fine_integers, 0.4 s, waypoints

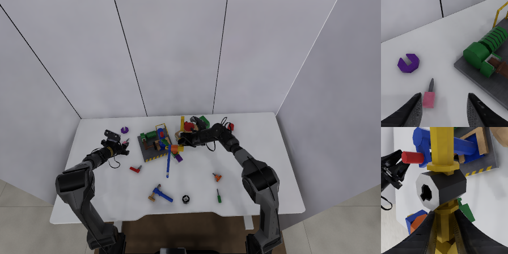R 396 24 200, 15 74 -66, 12 -67 -73, 16. L 449 338 97, 74 -22 -64, -37 -92 -12, 44. Camera -105 -28 1071, 56 1 -83, 2 -100 -1
39565,2417,20023,-22965,-650,-2341,1579,44898,33788,9662,27263,-6009,13115,4376

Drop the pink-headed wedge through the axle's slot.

39573,2440,20029,-22959,-649,-2349,0,44626,38300,4750,25872,-6029,12957,4436
